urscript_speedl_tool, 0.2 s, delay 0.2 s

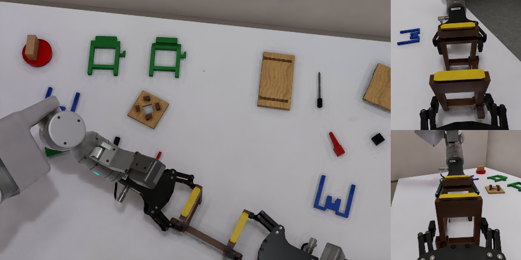R 78 926 136, -90 0 44, 44 0 90, 71. L -16 940 187, 77 50 -38, -45 1 -90, 72. Camera 993, 0 94 34, 100 0 0

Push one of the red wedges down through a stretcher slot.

speedl(in_tool([0.006, 0.001, -0.098, 0.12, -0.03, -0.12]), a=5) # right
rq_move(0) # right
speedl(in_tool([-0.009, 0.001, -0.092, -0.04, -0.07, 0.07]), a=5) # left
rq_move(0) # left
